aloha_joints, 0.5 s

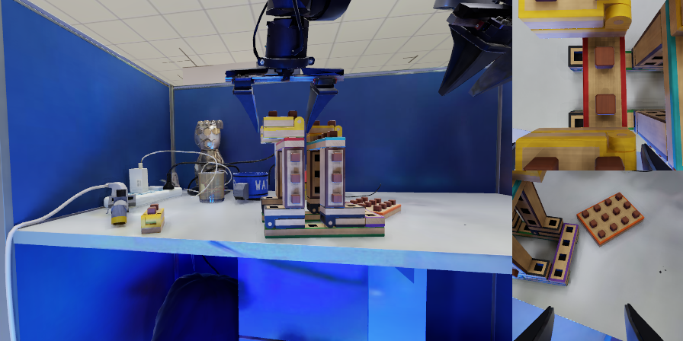R joints -4 40 45 -43 -11 -10, 252 -287 214, 76 14 -64, 19 -98 0, 45. L joints -58 126 128 -75 -26 -54, 330 -63 181, 48 1 -87, 2 -100 0, 77. Camera -54 -23 124, 100 1 -4, 1 -100 -1
[-1.017, 2.205, 2.242, -1.307, -0.451, -0.944, 0.87, -0.067, 0.695, 0.787, -0.757, -0.199, -0.172, 0.51]

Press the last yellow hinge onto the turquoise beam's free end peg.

[-1.063, 2.238, 2.461, -1.518, -0.465, -0.995, 0.88, -0.067, 0.695, 0.787, -0.757, -0.199, -0.172, 0.51]
